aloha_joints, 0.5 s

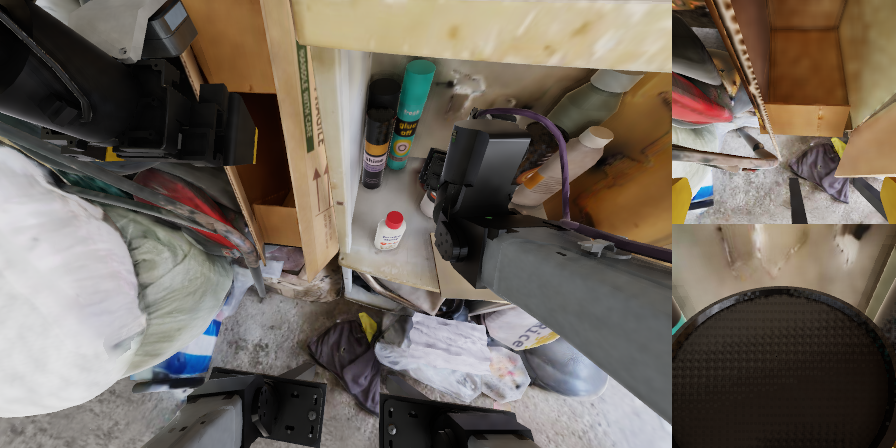R joints 7 85 40 19 25 11, 419 -167 151, 86 -31 -39, -34 -94 1, 63. L joints 12 76 97 -84 6 10, 271 189 302, 47 -1 -89, 0 -100 1, 93. Camera 108 12 454, 48 10 -87, 11 -99 -6
[0.214, 1.332, 1.692, -1.460, 0.111, 0.182, 1.00, 0.123, 1.486, 0.697, 0.340, 0.436, 0.191, 0.67]

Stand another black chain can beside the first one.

[0.214, 1.332, 1.692, -1.460, 0.111, 0.182, 1.00, 0.098, 1.637, 0.960, 0.261, 0.691, 0.315, 0.60]
